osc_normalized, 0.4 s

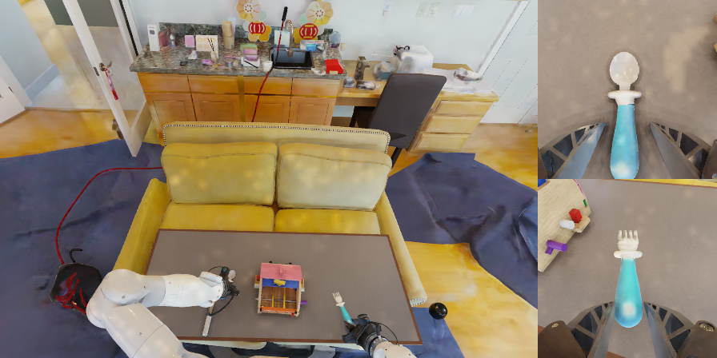R 268 -278 285, 62 23 -75, 31 -95 -4, 27. L 398 224 226, 38 -9 -92, -25 -97 -1, 46. Camera -59 54 1451, 67 1 -74, 5 -100 3

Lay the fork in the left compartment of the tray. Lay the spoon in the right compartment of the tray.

[0.054, -0.199, 0.208, 0.015, 0.065, -0.048, 1.00, -0.078, 0.024, 0.012, -0.045, -0.165, 0.001, -0.16]
